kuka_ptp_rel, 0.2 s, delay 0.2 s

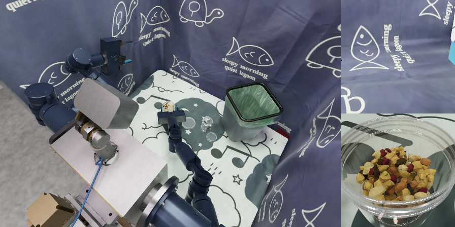R joints 140 -122 -9 23 -15 -16 -95, 514 190 45, 63 62 -47, 71 -71 0, 92. L joints 15 121 60 130 -148 114 135, 457 397 418, 94 -1 -34, -34 -2 -94, 92. Camera -55 -262 1017, 46 35 -82, 61 -79 0

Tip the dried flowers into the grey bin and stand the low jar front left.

R: PTP_REL {A1 -0.04, A2 -0.20, A3 -0.16, A4 -0.57, A5 -0.14, A6 0.36, A7 0.67}
L: GRIP(90.7)
